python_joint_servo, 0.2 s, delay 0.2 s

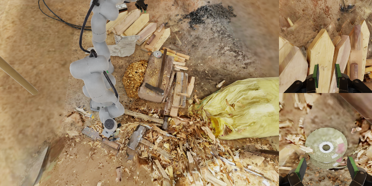R joints -64 -5 -12 -172 -2 154 6, 64 -434 21, -5 20 -98, -98 -18 1, 88. L joints 20 6 34 -114 -20 131 10, 405 675 282, 29 7 -95, 81 -55 21, 37. Camera 260 -875 1524, 3 45 -89, 100 -7 0
right.servo_j([-1.121, -0.085, -0.211, -2.996, -0.030, 2.694, 0.098])
right.gripper.move(0.088)
left.servo_j([0.355, 0.112, 0.594, -1.994, -0.355, 2.280, 0.171])
left.gripper.move(0.037)

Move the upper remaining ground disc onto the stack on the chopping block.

right.servo_j([-1.133, -0.084, -0.212, -3.011, -0.027, 2.705, 0.068])
left.gripper.move(0.036)
